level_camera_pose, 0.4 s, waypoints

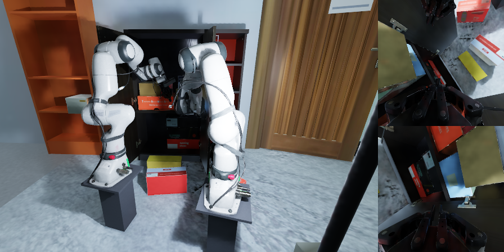R 57 342 1384, 4 57 82, 35 -78 52, 15. L -157 285 1470, 34 93 11, -57 30 -76, 1. Camera 921, 0 33 94, 100 -1 0
R514586596504557582535422552015 L461571617534593511443530424001

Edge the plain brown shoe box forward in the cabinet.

R515572606508549587523415546015 L461562626546587519451543424000
